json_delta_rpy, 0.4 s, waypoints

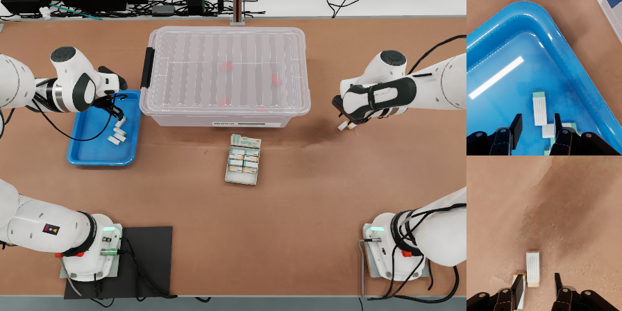R 437 -415 54, -1 1 -100, 75 66 0, 42. L 448 496 66, -1 -2 -100, -57 -82 2, 42. Camera -82 21 1040, 35 1 -94, 0 -100 -1

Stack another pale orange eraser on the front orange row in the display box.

{"right": {"position": {"x": -19.7, "y": 9.1, "z": 7.9}, "rotation": {"roll": -0.6, "pitch": -0.7, "yaw": -0.6}}, "left": {"position": {"x": 0.1, "y": 0.0, "z": 0.2}}}
